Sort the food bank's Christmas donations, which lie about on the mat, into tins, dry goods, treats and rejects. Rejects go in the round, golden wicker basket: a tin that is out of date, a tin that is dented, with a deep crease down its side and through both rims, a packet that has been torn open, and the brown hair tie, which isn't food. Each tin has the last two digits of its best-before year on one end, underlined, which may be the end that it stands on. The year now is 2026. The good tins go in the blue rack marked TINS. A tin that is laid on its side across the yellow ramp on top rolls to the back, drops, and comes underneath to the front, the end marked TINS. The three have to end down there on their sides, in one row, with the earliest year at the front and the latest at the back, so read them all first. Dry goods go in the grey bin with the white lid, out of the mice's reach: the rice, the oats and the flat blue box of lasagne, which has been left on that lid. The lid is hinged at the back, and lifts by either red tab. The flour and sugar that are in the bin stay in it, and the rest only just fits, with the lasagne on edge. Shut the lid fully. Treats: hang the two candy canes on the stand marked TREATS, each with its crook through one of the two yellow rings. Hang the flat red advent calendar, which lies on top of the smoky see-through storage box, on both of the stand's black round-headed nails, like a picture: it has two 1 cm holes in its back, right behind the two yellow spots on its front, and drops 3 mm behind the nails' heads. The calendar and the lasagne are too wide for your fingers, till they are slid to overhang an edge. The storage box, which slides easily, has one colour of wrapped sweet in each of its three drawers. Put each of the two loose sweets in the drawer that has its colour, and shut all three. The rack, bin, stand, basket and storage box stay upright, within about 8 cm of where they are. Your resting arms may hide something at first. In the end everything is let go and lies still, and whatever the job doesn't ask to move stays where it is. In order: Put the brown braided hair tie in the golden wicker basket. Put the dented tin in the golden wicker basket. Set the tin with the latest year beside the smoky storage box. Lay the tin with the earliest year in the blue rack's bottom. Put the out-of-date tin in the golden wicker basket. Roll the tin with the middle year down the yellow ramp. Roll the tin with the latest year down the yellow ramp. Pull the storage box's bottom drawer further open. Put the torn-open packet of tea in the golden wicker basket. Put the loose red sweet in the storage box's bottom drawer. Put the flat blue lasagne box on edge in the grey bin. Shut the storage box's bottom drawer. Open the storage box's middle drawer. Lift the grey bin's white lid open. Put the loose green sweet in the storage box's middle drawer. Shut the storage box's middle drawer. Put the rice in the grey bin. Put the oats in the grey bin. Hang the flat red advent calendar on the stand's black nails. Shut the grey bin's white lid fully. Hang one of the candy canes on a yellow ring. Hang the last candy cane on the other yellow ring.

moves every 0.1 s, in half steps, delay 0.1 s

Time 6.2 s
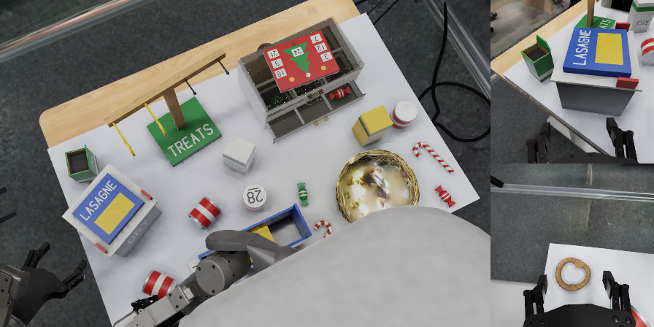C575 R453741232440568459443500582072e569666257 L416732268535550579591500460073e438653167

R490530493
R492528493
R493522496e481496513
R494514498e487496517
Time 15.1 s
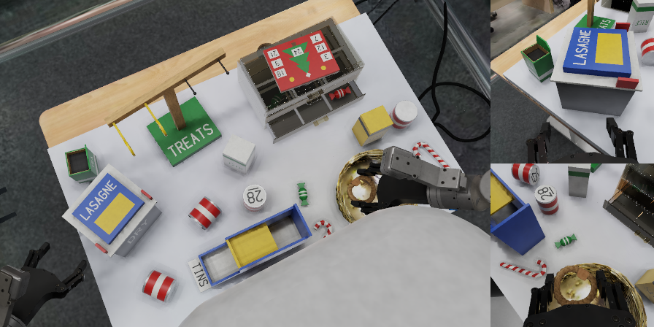C575 R555725300430569519525500597055e641617258 L416732268535550579591500460073e438653167

R522564517499514502490
R510560514501508502490
R498552506
R493542504
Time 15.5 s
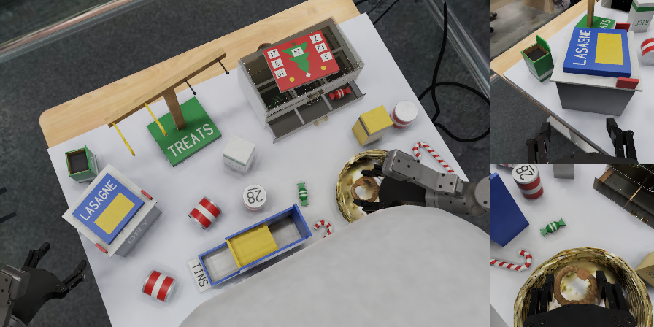C575 R559737302432569523531499595055e637626254 L416732268535550579591500460073e438653167

R493534502
R493522502
R494516500
R494514500
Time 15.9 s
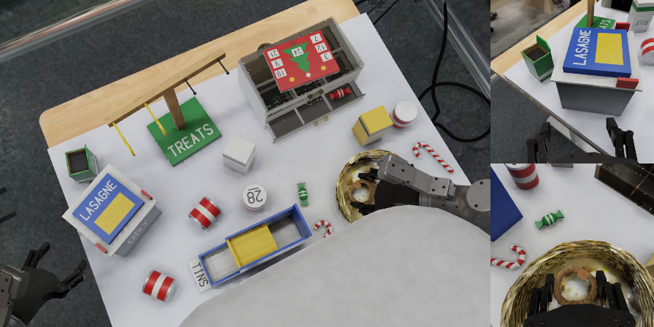C575 R559744303432569523532499595055e634632252 L416732268535550579591500460073e438653167

R494514498
R492512500
R492512500
R492512500
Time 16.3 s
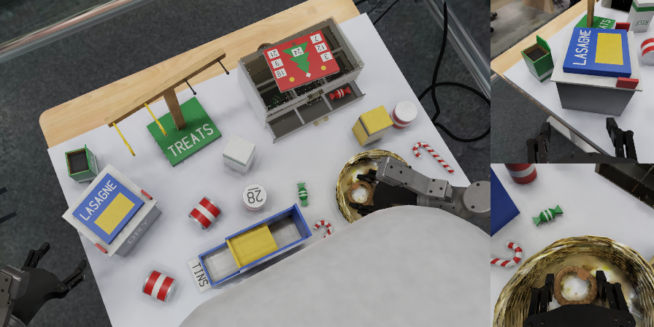C575 R559747303432569523532499595055e632635252 L416732268535550579591500460073e438653167

R494510500
R492504500
R492500500
R492498498
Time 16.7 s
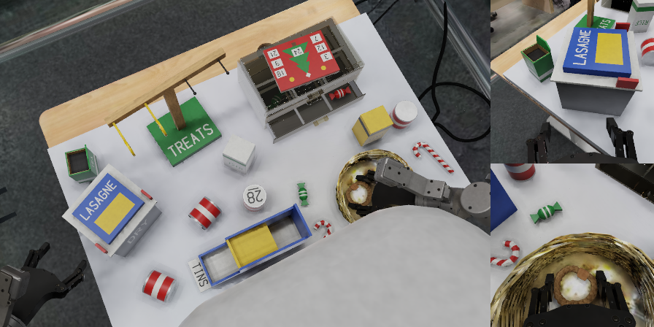C575 R559750303432569524532499595055e631637252 L416732268535550579591500460073e438653167

R494498498
R494496498
R494496498
R492498498
R492498498
R494496498
R494496498
R494496498
R492498498
R492498498
R494498498
R494498498
R494498498
R496498499
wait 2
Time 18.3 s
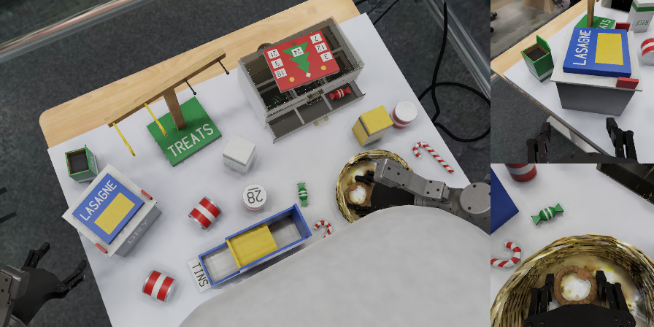C575 R558749303431569523532500595055e631637252 L416732268535550579591500460073e438653167

R498498499500502500514
R498498499500502500508
R500500500500500500507
hold
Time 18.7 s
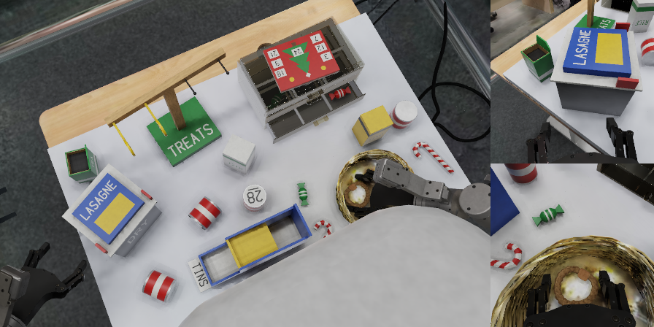C575 R558749303431568524532500595063e631637252 L416732268535550579591500460073e439652167

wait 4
R500476500 L529500488495500503500
R500452500 L556498475491500503500
R502438501 L573496466489500503500
R499440496495502496500 L571496465488500505500
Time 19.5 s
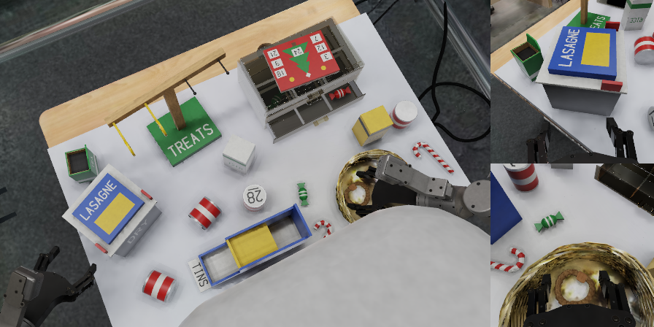C575 R558743303431568524532500595063e634632252 L423732266534554577592500460073e441650162

R495442490492506493500 L573494466488500505500
R491442487492506493500 L573494468489500503500
R487452481488508490500 L573494468491500503500
R485460481485510487500 L573494468491500503500
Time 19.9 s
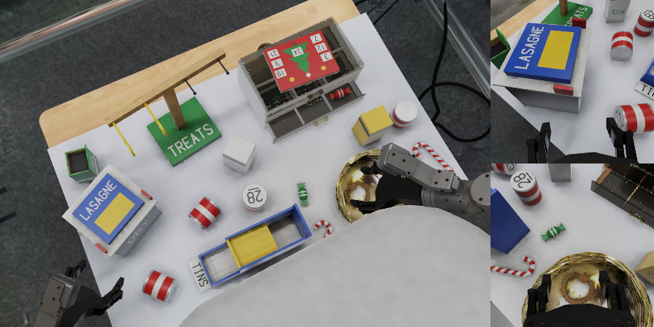C575 R557732302436573523537503593063e639622255 L436731260531561573592500460073e446645152

R481462480483510487500 L573494466489500503500
R481462482484512485500 L573494468489500503500
R479460481484512485500 L574494468489500503500
R479460481483512487500 L577494467489500503500
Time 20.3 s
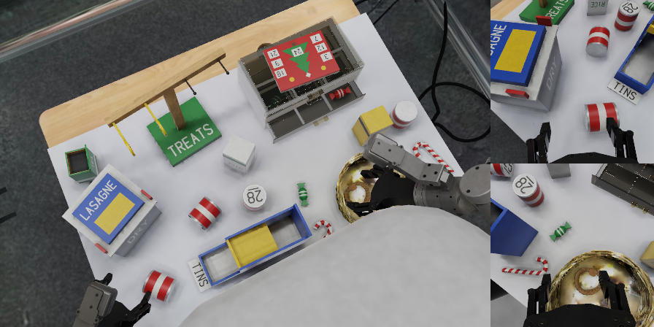C575 R554726299446582520547510588063e641616257 L449731253529568568592501461073e451640145

R473456477480514483500 L550496480494500500500
R469450472477518478500 L521498492
R450454464481516482500
R441462459481516486500
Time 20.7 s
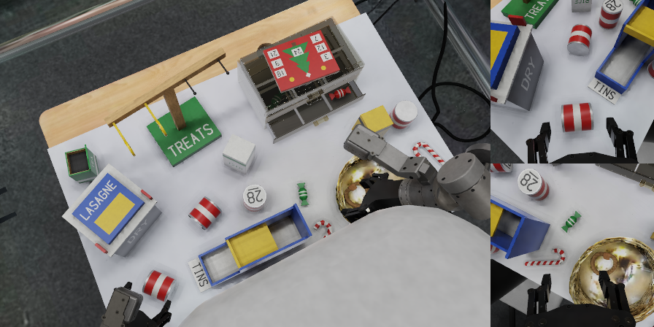C575 R551718293462592511559515579063e640620255 L457730250528571565592500460073e454638142

R446474465486512492500
R443482466489510495500
R445492454488510492500e436588462
R435492447486510492500e438574491
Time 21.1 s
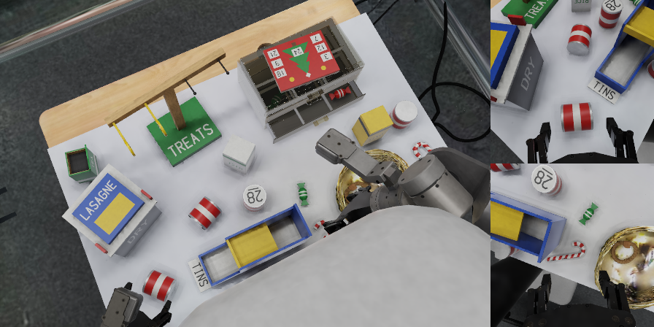C575 R542715284472596504568517572063e631637246 L457730250528571565592500460073e454638142

R454494465492504493500
R456498466494506494500
R452502452488510490500e443550495
R442502443486510492500e478516627
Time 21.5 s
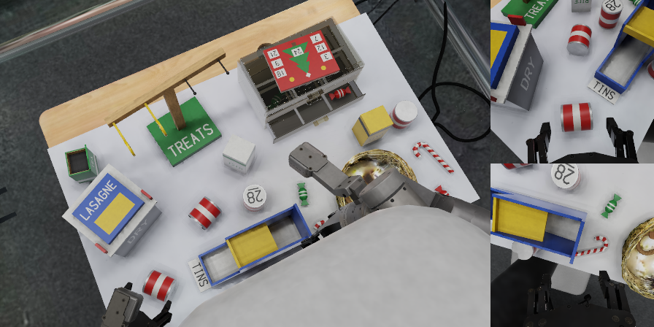C575 R533714276478598499574517565063e620648246 L457730250528571565592500461073e454638142

R460502467494504494500
R477514478498506487500e480468695
R459520462493514488500e436474688
R457522468494516486500e408478664
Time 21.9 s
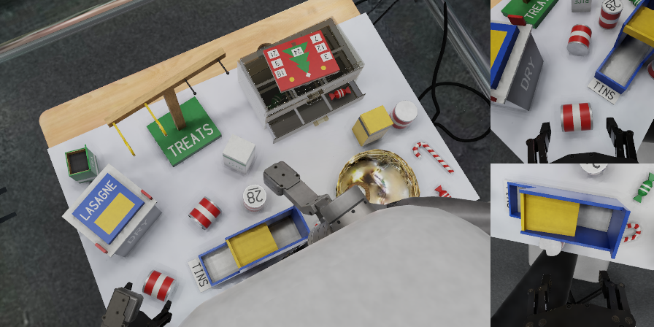C575 R523716265483598491580519556063e615649270 L457730250528571565592500461073e454638142

R461530478498518487500
R465534485499520489500
R475532478497518491500
R485520487497510495500
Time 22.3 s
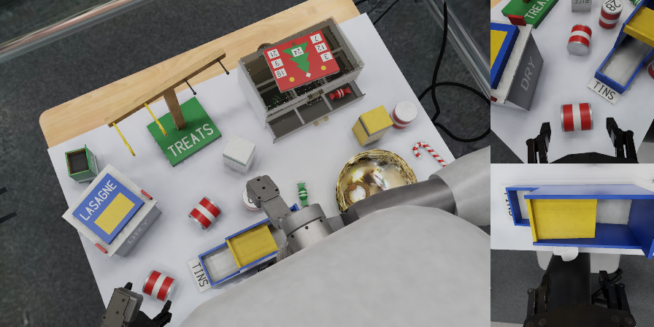C575 R516722260489599490589514543063e600648290 L457730250528571565592500461073e454638142

R488516490499510496500
R490520491499512496500e469498520
R491518489497510495500e466494523
R492514498499508496500
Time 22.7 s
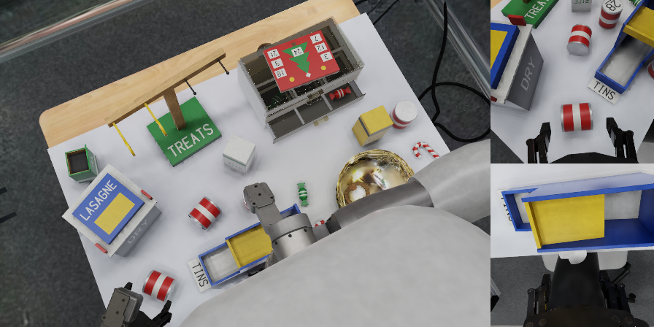C575 R513726257492599489593512535063e594649292 L457730250528571565592500461073e454638142

R491512495501506498500
R494512492499506498500e476496516
R495514490499508496500e473492521
R494512500501506496500
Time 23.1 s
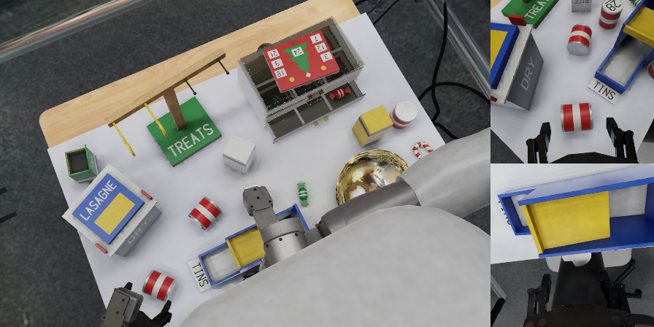C575 R511728256493599489595510529063e589649294 L457730250528571565592500461073e454638142

R495506496
hold
Re493492510
Re495492511
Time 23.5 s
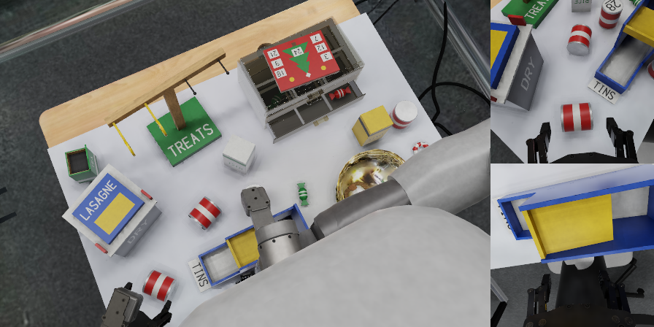C575 R510729256494599489596509527063e587649295 L457730250528571565592500461073e454638142

hold
hold
hold
R529506509500500500506
R557512519500500500506
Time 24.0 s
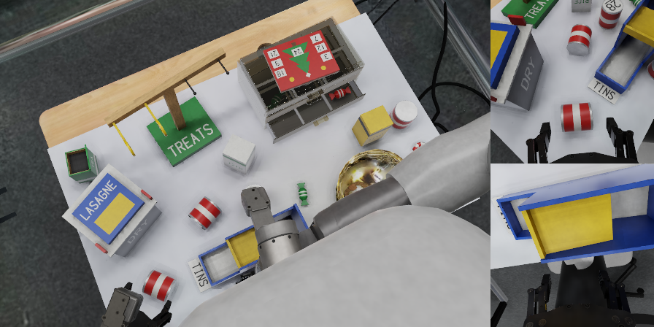C575 R511729256494599489596509527064e587647296 L457730250528571565592500461073e454638142

R561512521
R554522514
R548532513e534478506
R545530510e525480508
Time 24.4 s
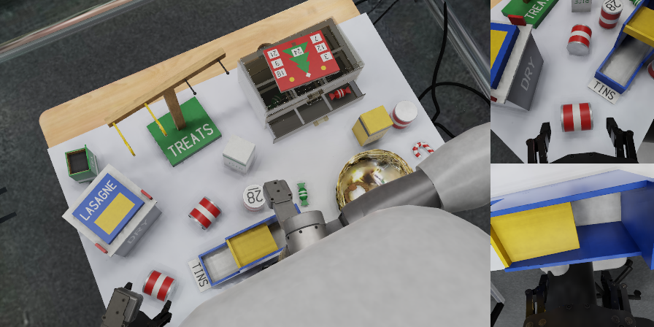C575 R521733260493599489596510527068e595644297 L457730250528571565592500461073e454638142

R524530510
R509534505
R506534502
R504526495
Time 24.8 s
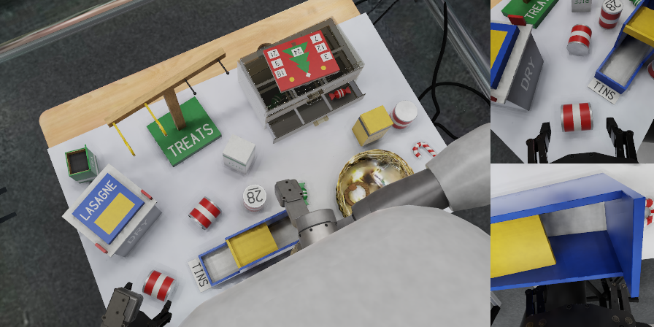C575 R525739262494599489596509527068e598642298 L457730250528571565592500461073e454638142

R501518496
R500500500
R500500500
R504492501
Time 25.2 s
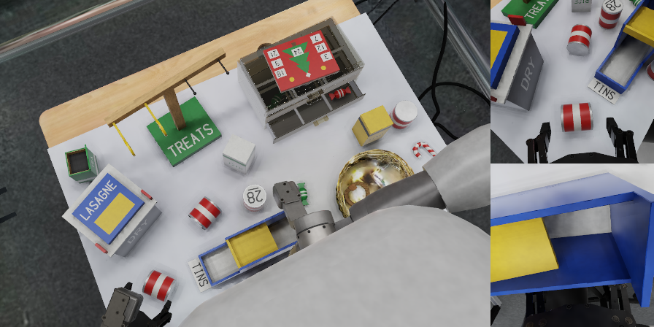C575 R524740261493599489596510527068e597643297 L457730250528571565592500461073e454638142

R504492501
R500494500
hold
hold
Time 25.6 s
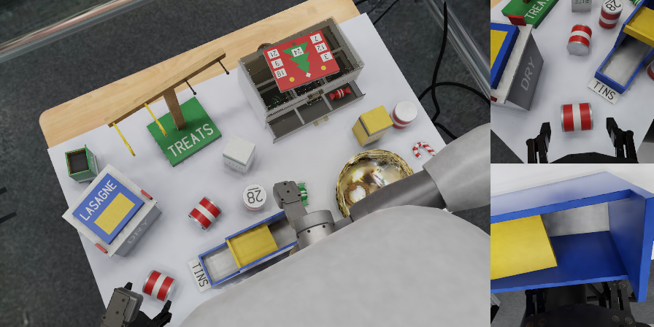C575 R525739261494599489596509527068e597643298 L457730250528571565592500461073e454638142

hold
R492480498
R485462495
R462466486
R448480480
R441492476
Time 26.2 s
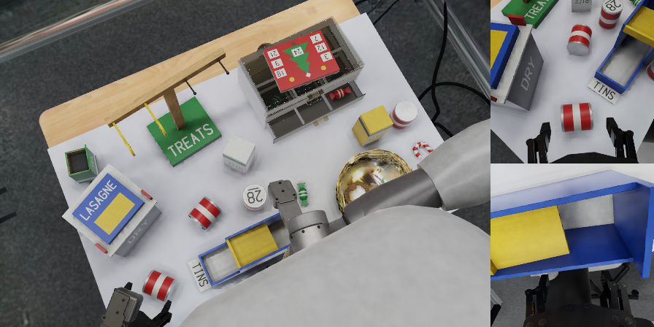C575 R521734260495599489596508527068e594643298 L457730250528571565592500461073e454638142

R444502479
R465502485
R483520493
R493534496e483504501
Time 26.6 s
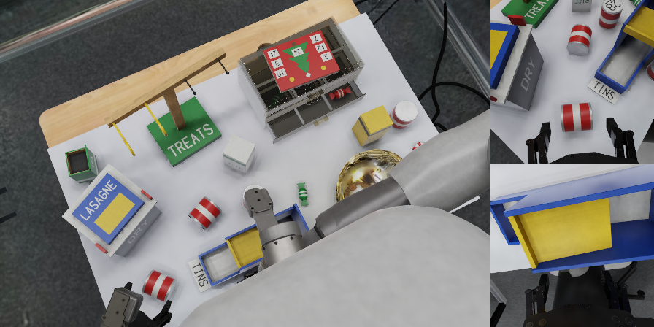C575 R512734256494599489596509527068e585647297 L457730250528571565592500461073e454638142

R495532494e485502502
R499526498
R500524500
R501522498
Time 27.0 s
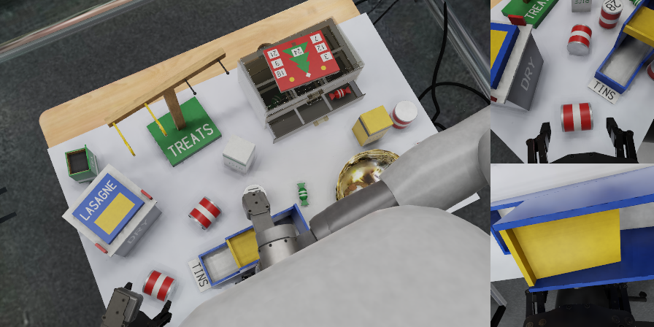C575 R511740256494599489596509527068e583648297 L457730250528571565592500461073e454638142

R501516496
R501516496
R501516496
R501518496
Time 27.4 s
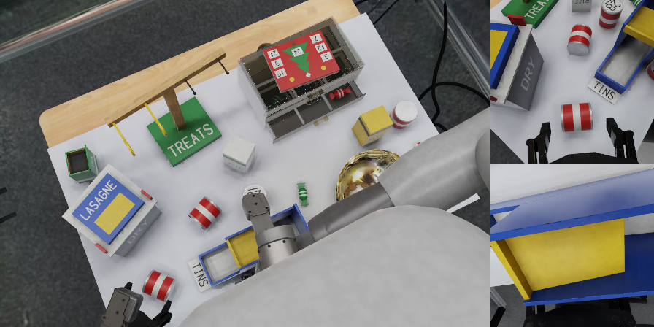C575 R511743256494599489596509527068e583649296 L457730250528571565592500461073e454638142

R501516496
R501512496
R501506496
R499502496
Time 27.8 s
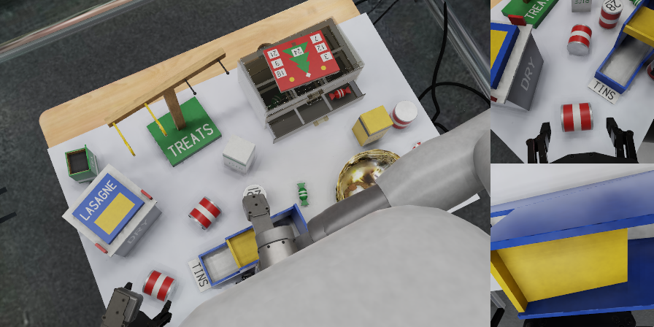C575 R511745256494599489596509527068e582649296 L457730250528571565592500461073e454638142

R499502496
R501502496
R501502496
R501502496
R501502496
R501502496
R501502496
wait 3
